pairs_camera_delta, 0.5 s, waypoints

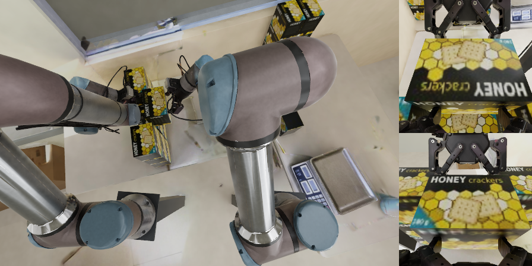R -151 -139 908, -59 35 73, -19 -94 30, 88. L -256 -114 908, 54 14 83, 18 94 -28, 88. Camera 1175, -4 -29 -96

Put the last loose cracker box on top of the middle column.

R: position x=-47 y=+10 z=-3 rotation rx=+0.0 ry=-0.7 rz=-0.7 | L: position x=-35 y=+6 z=-3 rotation rx=+0.1 ry=+0.5 rz=-0.1
